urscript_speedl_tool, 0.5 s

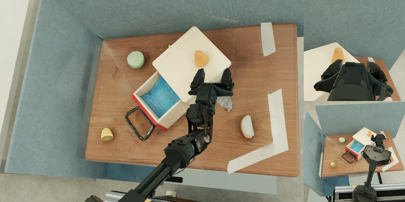R -92 642 239, 14 33 93, 99 -14 -10, 48. Camera 784, -34 90 27, 94 35 0

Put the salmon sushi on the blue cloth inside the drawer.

speedl(in_tool([-0.026, 0.036, -0.027, -0.30, -0.59, -0.27]), a=5)
rq_move(0)
